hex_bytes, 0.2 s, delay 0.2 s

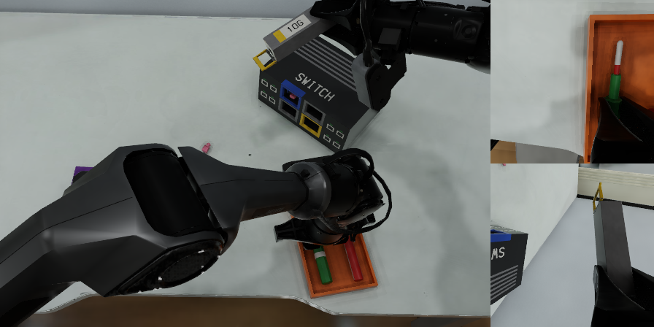R 108 442 462, -81 32 50, -35 -94 3, 24. L 119 690 243, -2 100 8, 98 0 19, 15. Camera 707, 1 88 48, 100 -1 0

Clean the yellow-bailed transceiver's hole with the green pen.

800800800800800800FFF85A7766FD81985C869FFF
